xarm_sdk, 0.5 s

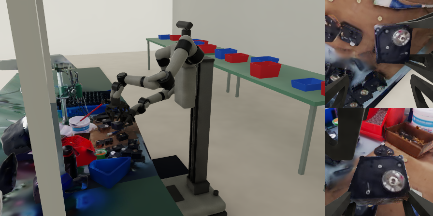R 492 47 85, 77 53 -35, 57 -82 1, 58. L 514 93 154, -5 -4 -100, -84 -54 6, 80. Base. Camera 816 1724 814, -32 -88 -34, -94 34 0
right.set_servo_cartesian([491.8, 47.1, 84.5, 179.2, -69.4, 35.3])
right.set_gripper_position(549)
left.set_servo_cartesian([514.0, 93.2, 154.3, 176.5, -0.1, -57.2])
left.set_gripper_position(760)
base.move(0.0, 0.0, 0.0)

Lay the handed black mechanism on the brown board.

right.set_servo_cartesian([488.9, -6.8, 84.0, 180.4, -67.8, 25.1])
right.set_gripper_position(165)
left.set_servo_cartesian([488.1, 131.6, 139.6, 177.2, -0.8, -76.2])
left.set_gripper_position(770)
base.move(-0.1, 0.1, 0.0)
